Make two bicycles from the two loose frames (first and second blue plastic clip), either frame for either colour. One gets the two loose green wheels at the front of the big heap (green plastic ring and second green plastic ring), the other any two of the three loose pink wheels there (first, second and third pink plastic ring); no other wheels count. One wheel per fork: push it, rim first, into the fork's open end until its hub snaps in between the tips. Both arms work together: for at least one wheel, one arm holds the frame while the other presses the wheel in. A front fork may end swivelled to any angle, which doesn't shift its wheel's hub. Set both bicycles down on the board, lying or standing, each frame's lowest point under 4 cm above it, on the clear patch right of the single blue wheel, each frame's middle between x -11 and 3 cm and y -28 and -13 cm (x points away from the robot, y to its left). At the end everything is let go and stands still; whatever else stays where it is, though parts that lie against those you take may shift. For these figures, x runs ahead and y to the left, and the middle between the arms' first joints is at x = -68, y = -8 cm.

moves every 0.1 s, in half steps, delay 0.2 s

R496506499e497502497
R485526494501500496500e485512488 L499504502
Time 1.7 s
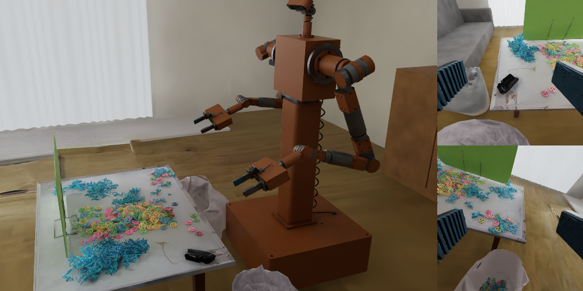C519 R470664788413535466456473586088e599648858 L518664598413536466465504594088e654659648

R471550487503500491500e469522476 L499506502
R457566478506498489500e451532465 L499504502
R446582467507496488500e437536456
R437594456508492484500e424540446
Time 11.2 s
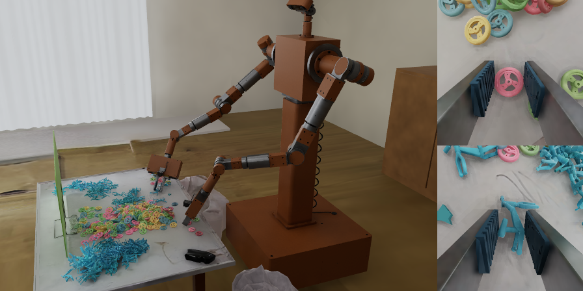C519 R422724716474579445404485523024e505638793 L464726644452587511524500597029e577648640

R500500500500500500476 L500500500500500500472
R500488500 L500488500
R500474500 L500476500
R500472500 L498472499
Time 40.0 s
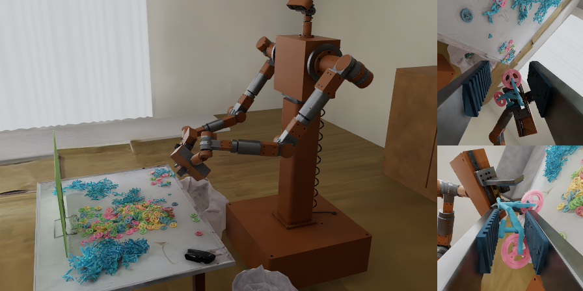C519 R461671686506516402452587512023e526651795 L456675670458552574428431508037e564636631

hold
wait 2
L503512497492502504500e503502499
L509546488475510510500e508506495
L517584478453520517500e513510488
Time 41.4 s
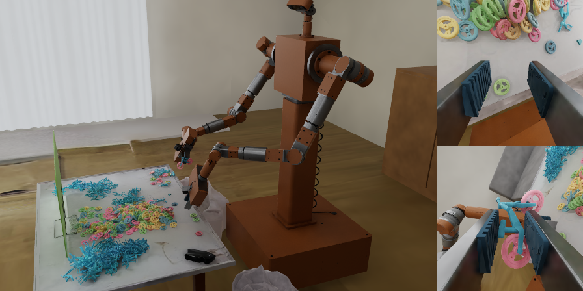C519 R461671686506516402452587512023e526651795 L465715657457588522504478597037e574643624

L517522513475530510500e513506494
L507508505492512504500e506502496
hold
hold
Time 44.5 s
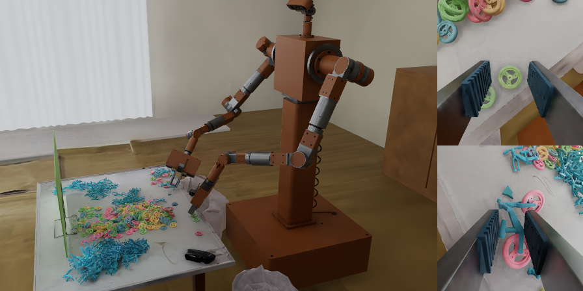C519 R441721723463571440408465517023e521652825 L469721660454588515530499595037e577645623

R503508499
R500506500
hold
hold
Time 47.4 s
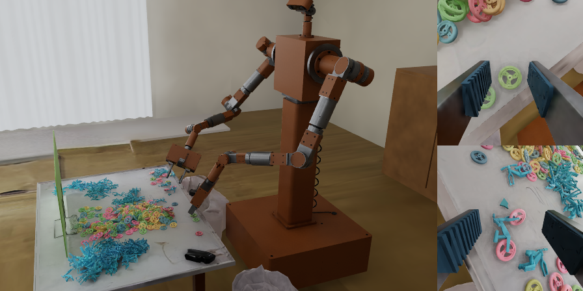C519 R440713723461571441408466519059e520652825 L469721660454588515530499595037e577645623

R438478483489528500500e502502449
R432478481488532498500e504500437
R431478479486538497500e505498429
R438482477484540496500e506496426
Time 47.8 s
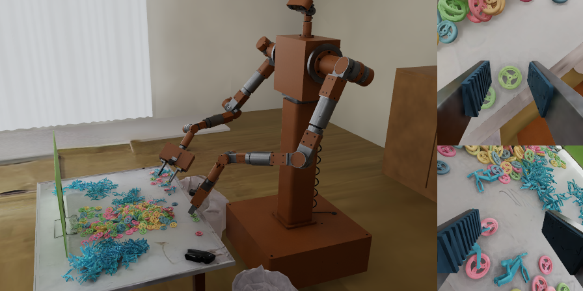C519 R429709721451567445413467537059e520652818 L469721660454588515530499595037e577645623

R447486476483538494500e509492422
R458494474482538491500e513490419
R471500468480538491500e516486416
R489508462479534488500e517484419
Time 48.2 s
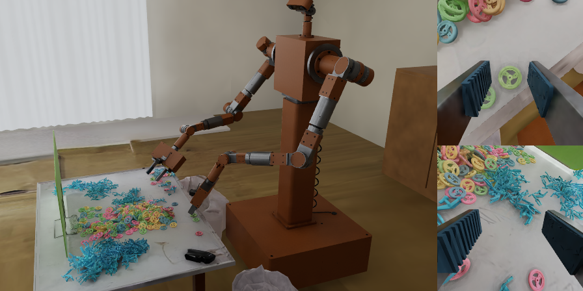C519 R414706717436563455430477568059e522650800 L469721660454588515530499595037e577645623

R504514455480530486500e518480421
R518518447481526487500e519478426
R528520442481522487500e519478432
R537520439484518486500e519476437
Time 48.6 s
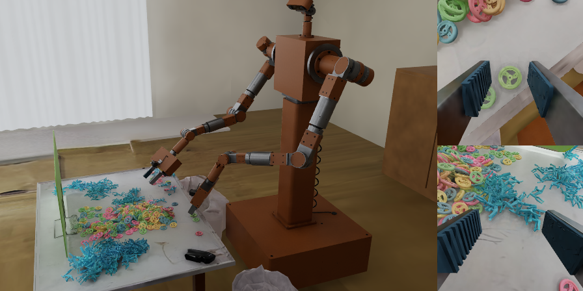C519 R413708711432563462445491583059e525647785 L469721660454588515530499595037e577645623

R542518439486514486500e518478445
R541512441485510488500e517480455
R538510450488508491500e513484464
R529508462492506493500e510488474
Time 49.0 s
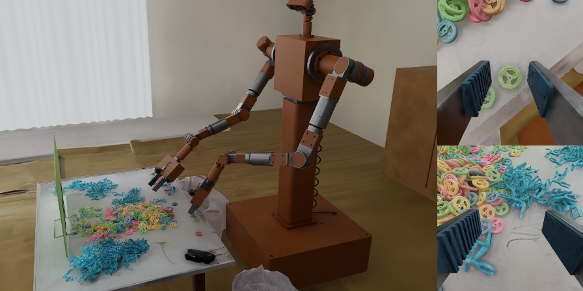C519 R421713697434565463457508590059e529642773 L469721660454588515530499595037e577645623

R517504476495502496500e506492483
R505500491e503496492
hold
hold
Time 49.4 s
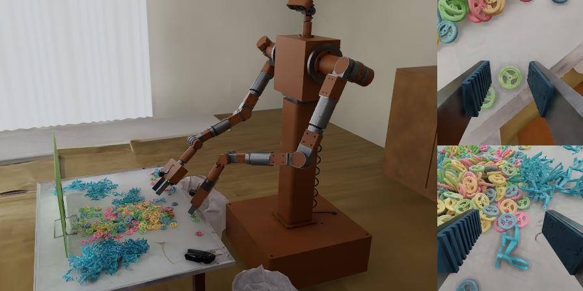C519 R424714692435565462460513591059e531640768 L469721660454588515530499595037e577645623

hold
hold
R503506499500498500468
R505510498500498500468
R504512500498498499478
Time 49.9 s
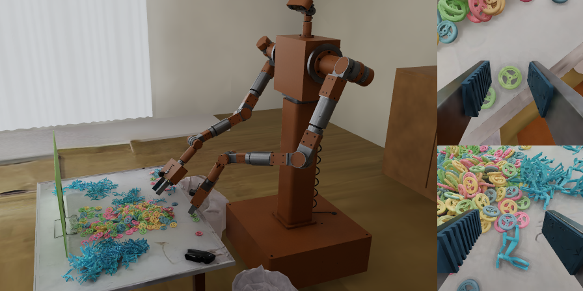C519 R425714692435565461459513590050e531640768 L469721660454588515530499595037e577645623

R503510499498498499490
R502508501500498500500
R503508499500496500500
R502508501
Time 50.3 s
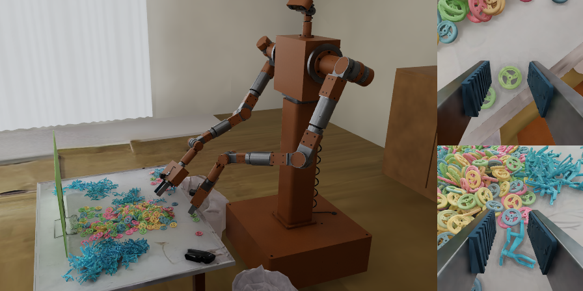C519 R426716691436565460458514590029e530641769 L469721660454588515530499595037e577645623

R501508503
R502508501
R500508500
R500508500
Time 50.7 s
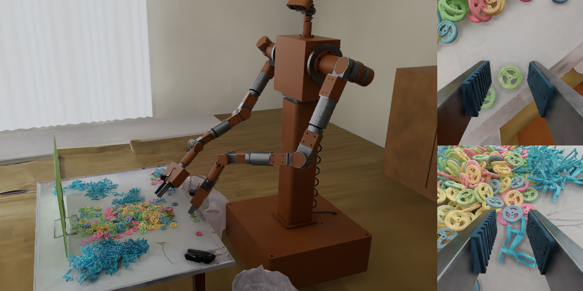C519 R427718691436565459456514589028e530641770 L469721660454588515530499595037e577645623

R500508500
R500508500
R500508500
R500508500
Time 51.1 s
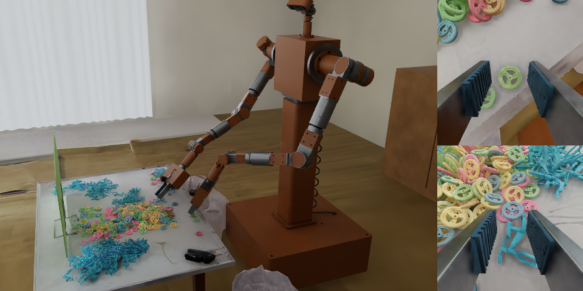C519 R427720691436565459456514589028e528640770 L469721660454588515530499595037e577645623

hold
hold
hold
hold
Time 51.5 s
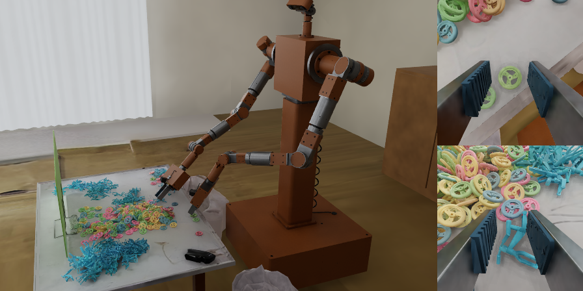C519 R427721691436565459456514589028e527640770 L469721660454588515530499595037e577645623

R497502501 L497506501
R497502503 L495510502
R495502502 L496510500
R496502500 L497508503
R497502501 L497508501e503506516
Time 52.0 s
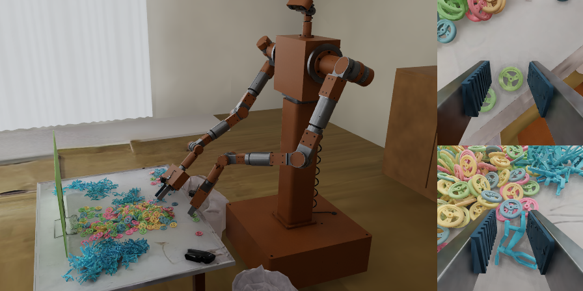C519 R426721691436565459456514589028e527640770 L469722660454588515530499595037e577645624

R497502503 L497506501e502506518
R497504501 L499508504
R500506500 L499510502
R500506500 L500508500
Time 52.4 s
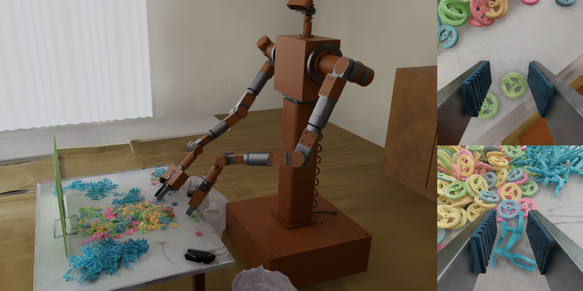C519 R426721691436565459456514589028e526639770 L467723660453587515530500596037e576645626

R498506499 L500508500
R498504499 L499508502
R500504500 L500504500
R500508500
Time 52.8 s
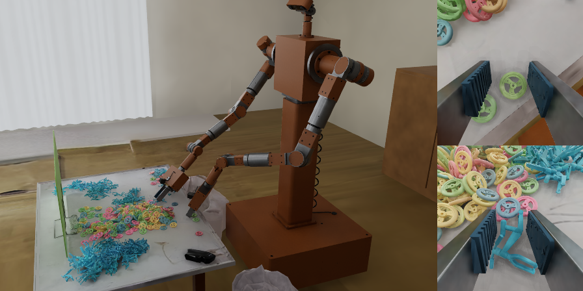C519 R426723691436565459456514589028e524638770 L467725660453587515530500596037e576645627

R500510500
R498504499
hold
hold
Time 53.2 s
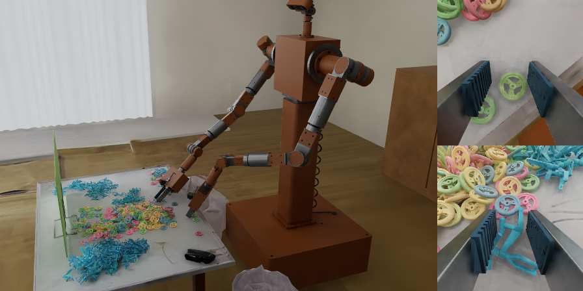C519 R426724691436565459457514589028e522637770 L467725660453587515530500596037e576645627

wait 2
L504502501
L506504502
L506506500
L506506500
L508506501
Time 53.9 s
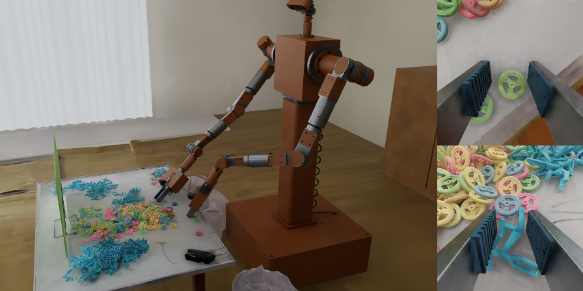C519 R425724691436565459456514589028e522637770 L468726660454587515530500595037e577646627

L508506501
L504504500
hold
hold
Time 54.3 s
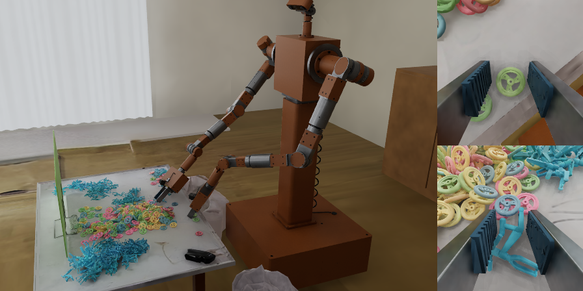C519 R425724691436565459456514589028e522637770 L469726660453587515530500595037e577646627

hold
R500500500500498500471 L502502501500500500463
R499500502500500500471 L502500501500500500463
R501500503500500500479 L502502501500498500472
R501498498500500500479 L500502500500500500472
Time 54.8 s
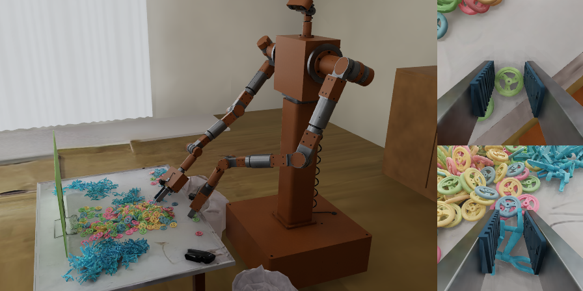C519 R425724691436565459456514589021e522637770 L469726660453587515530500595029e578646627

R500502500501500498479 L500500500500500500472
R498488499 L500488500
R500476500 L502476501
R502472501 L500470500
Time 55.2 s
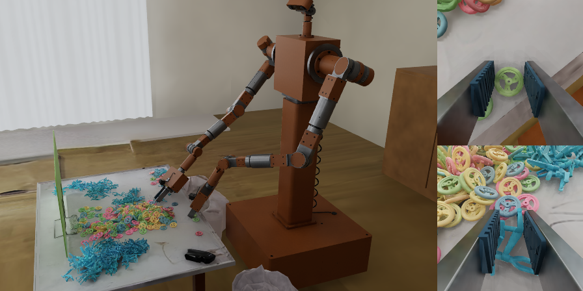C519 R425723692437566459456514589021e523638770 L469726660453587514529500596029e578646627

R502472501 L498472499
R500472500 L498472499
R503474499 L498470499
R503478499 L498476499
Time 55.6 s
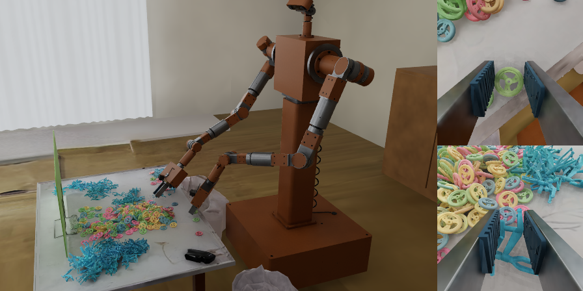C519 R425717692437566459457514589021e528640770 L470720661454587515529500596029e578646625

R503490499 L498488499
hold
hold
hold
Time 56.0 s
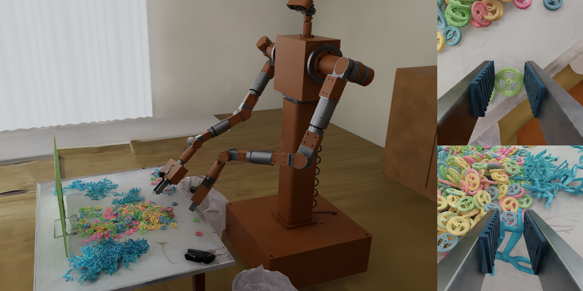C519 R425714692437566459457514589021e531641770 L470718661454587515529499596029e579646624

R500500500496502499490e499502502
R501502503490508492490e500504506
R504502508483516483490e499506508
R506498507473522475490e501508513
R511498506466526470490e499512519
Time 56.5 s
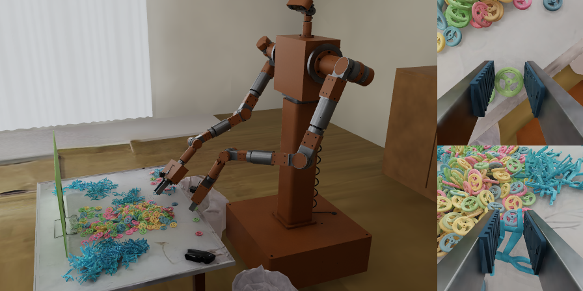C519 R426714692438566458461520590021e531642770 L470718661454587515529499596029e579646624

R516496504460530464490e501514522
R519490501456534458490e500514523
R525482494451534454490e500516528
R533474486450532452490e500516530
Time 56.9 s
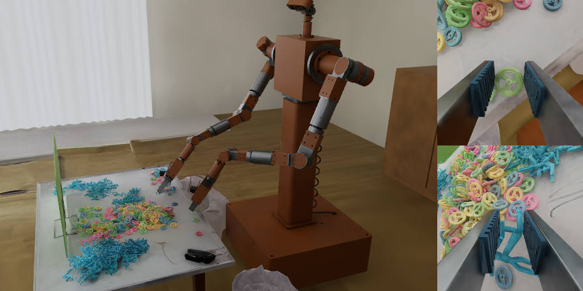C519 R429713692447569450495556583021e531644775 L470718661454587515529499596029e579646624

R539468482449528447490e500516530
R541458477449524447490e500514530
R545452476452522446490e502514530
R549446478455518447490e502514529
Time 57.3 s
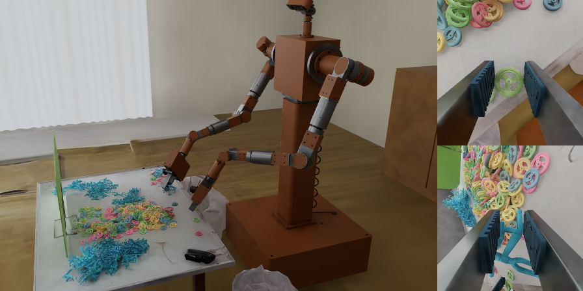C519 R438706688462564434537576553021e531648781 L470718661454587515529499596029e579646624

R551444478460514451490e502514529
R550444480463508455490e501512526
R544448484470504459490e501508522
R536456490476504466490e502506518
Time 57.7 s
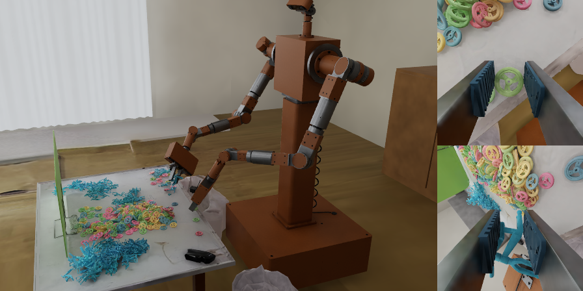C519 R449693682477553418570567524021e532650786 L470718661454587515529499596029e579646624

R528466493481502476490e503506514
R518482498490500486490e503504510
R506494500e500502504
hold
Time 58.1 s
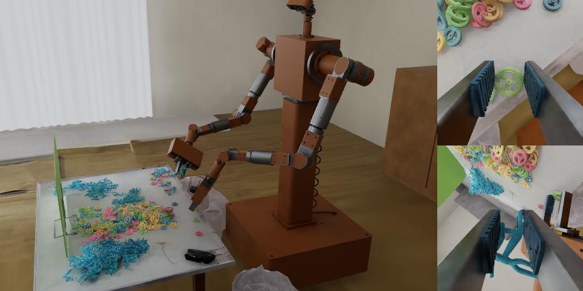C519 R455687681485546412581556515021e532652789 L470718661454587515529499596029e579646624

hold
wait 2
L498500499503496499490e497500501
L493498495512486496490e494498504
L486494493522470491490e488496508
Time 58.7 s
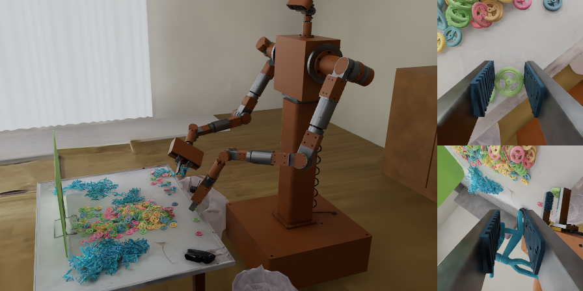C519 R455686681485546412582555515021e532652789 L470718661454587515528499596029e578646625

L479492492535454487490e483492513
L476488495545444482490e479490518
L475484499553436479490e475488521
L471476510560432475490e472486524
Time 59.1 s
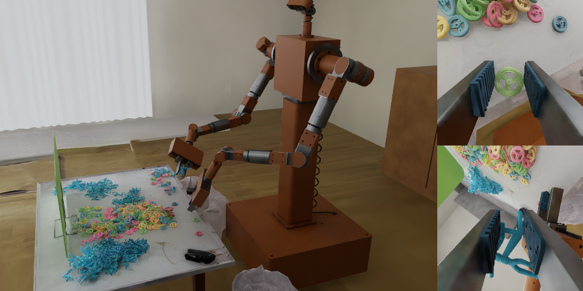C519 R455686681485545412582555515021e532652789 L466716659456587522496474596029e575645627

L472474519564430472490e471484526
L468466529567430469490e471484528
L470462536569434468490e473484528
L468458539569438470490e475484527
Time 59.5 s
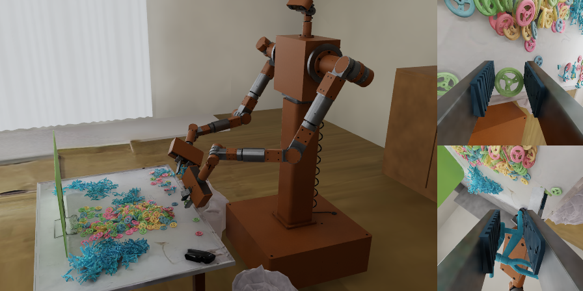C519 R455686681485545412582555515021e532652789 L461711662458581540444442558029e570642632

L472458541564446470490e478486524
L475458540558456470490e479486522
L479460535549466476490e482486521
L481466527536474483490e490492516
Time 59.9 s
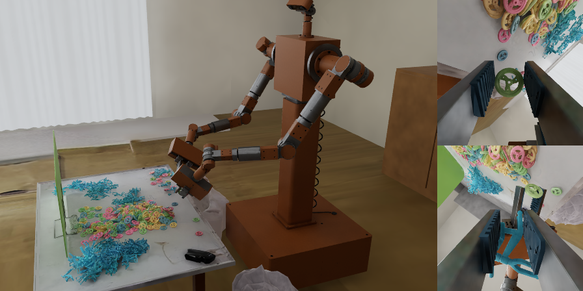C519 R455686681485545412582555515021e532652789 L455702670454567559417444500029e566639637

L490482516521484489490e495496509
L498494506508496495490e497498503
hold
hold
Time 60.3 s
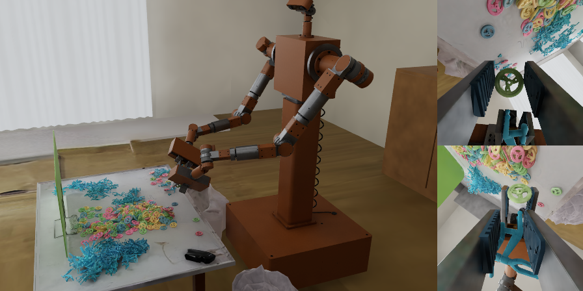C519 R455686681485545412582555515021e532652789 L452698674452560564414453480029e564638639

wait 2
L499498504
L497494503
L501496503
L506500502
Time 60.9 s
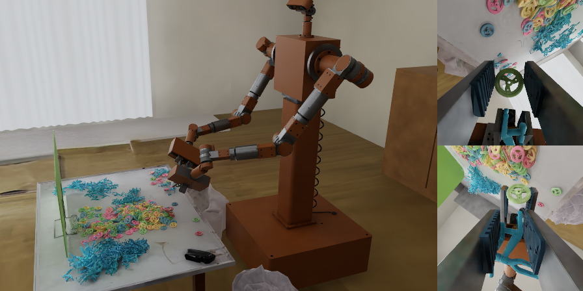C519 R455686681485545412582555515021e532652789 L452698674453560565414453480029e564638639

L508498503
L505496504
L503498503
hold
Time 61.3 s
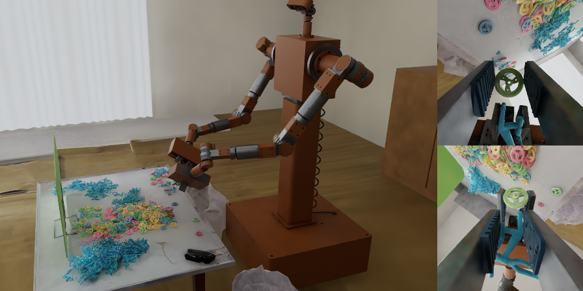C519 R455686681485545412582555515021e532652789 L452696675452560564414453480029e564638639

hold
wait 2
L503498497
L508498496
L508496503
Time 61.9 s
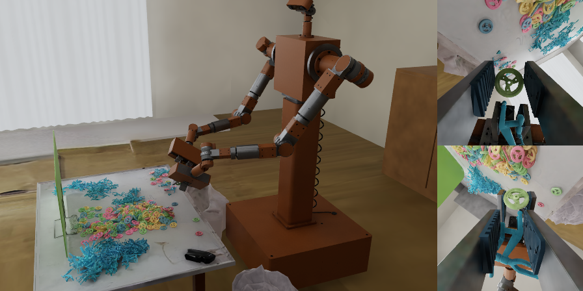C519 R455686681485545412582555515021e532652789 L453695675452560565414453480029e565639640

L505494508
L505490508
L508488507
L510484508
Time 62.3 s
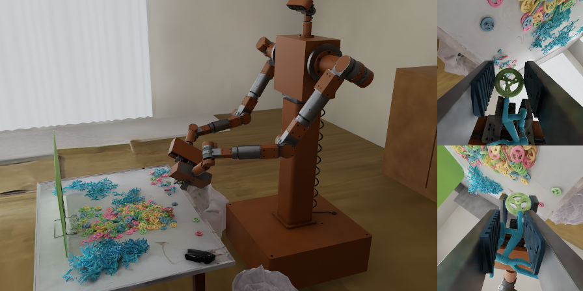C519 R455686681485545412582555515021e532652789 L454694675452560564414453480029e567641640

L514480509
L514476509
L510484508
L502494505
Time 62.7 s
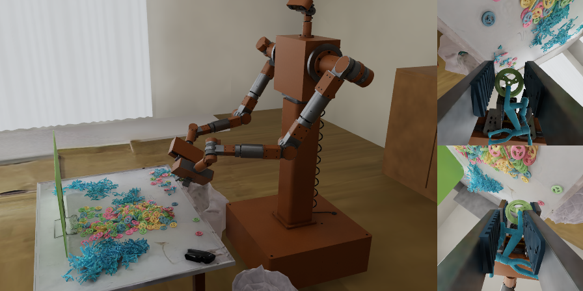C519 R456685680486545412582555515021e532652789 L456691676452560564414452480029e569642641

L500498504
L500498504
L500498504
L500498504
L500498504
L500498504
L500498504
L500498504
L500498504
L501498503
L500498504
L500498504
L497502501
L494506500
L497504501
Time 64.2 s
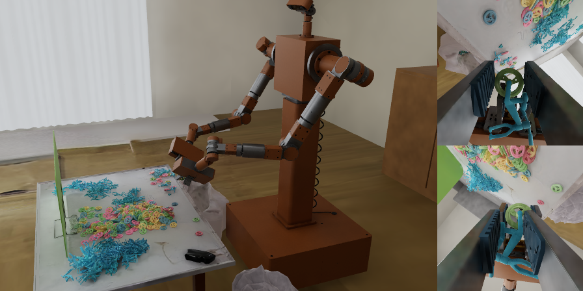C519 R456685680486545412582555515021e532652789 L457691676452560563414453480029e570643641

L499500502500500500514
L499500502500500500508
L499500502502500501505
hold
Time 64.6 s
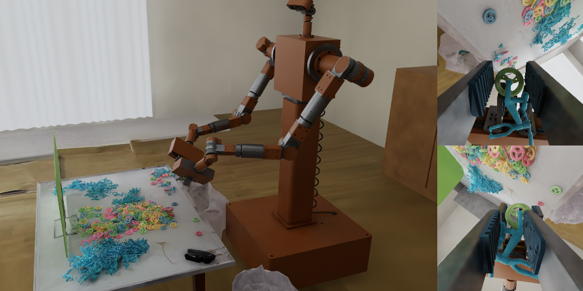C519 R456686680486545412582555515021e532652789 L457691677452560564414453480039e570643641

hold
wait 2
L502498494
L503496491
L503498491
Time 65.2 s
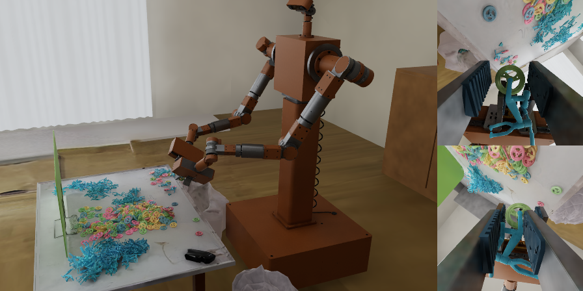C519 R456686680486545412582555515021e532652789 L457691677452559565414453480037e570643641

L503498491
L503500491
L503500492
L502500494
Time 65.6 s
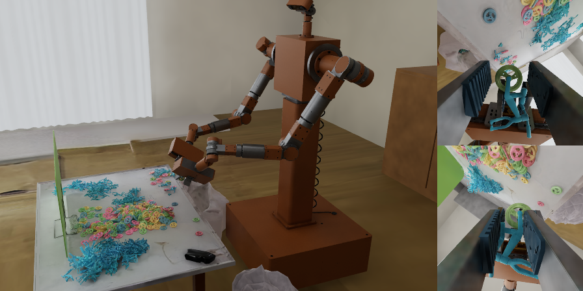C519 R456686680486545412582555515021e532652789 L457690675452559565414453480037e570643640

L502498494
L503498492
L503498491
L503500491
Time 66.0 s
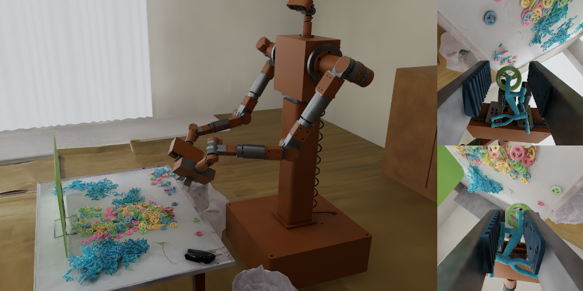C519 R456686680486545412582555515021e532652789 L458690674452559565414453480037e570643640

L503500492
L503498492
L503498492
L500500494
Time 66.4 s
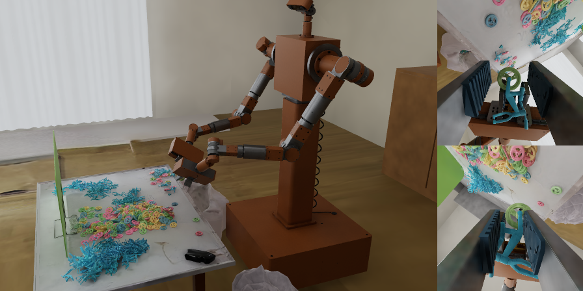C519 R456686680486545412582555515021e532652789 L458689672452559565414453480037e571643639

hold
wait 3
L501504496495502502500e503502499
L502514488481510510500e503502491
L506530479464522517500e504500478
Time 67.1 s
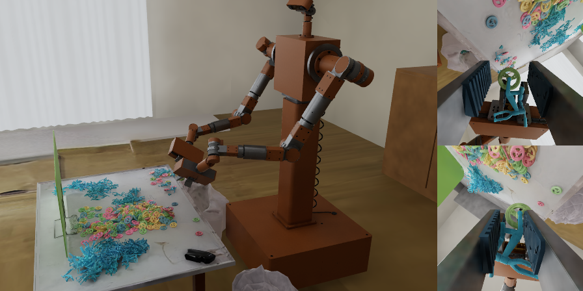C519 R456686680486545412582555515021e532652789 L459689671452560564414452480037e571644638

L509542469449532522500e506500466
L511550459438542528500e509500459
L513554454431552532500e511498453
L518556451426560532500e510496448
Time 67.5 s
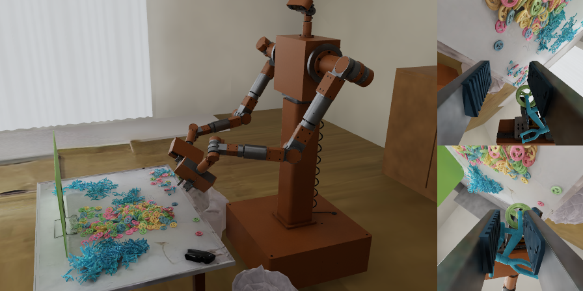C519 R456686680486545412582555515021e532652789 L460697665454573551424438521037e573643631

L522556453427568531500e513494447
L525556456428572529500e512492449
L526550463431572526500e514492452
L532546471437570521500e514492456
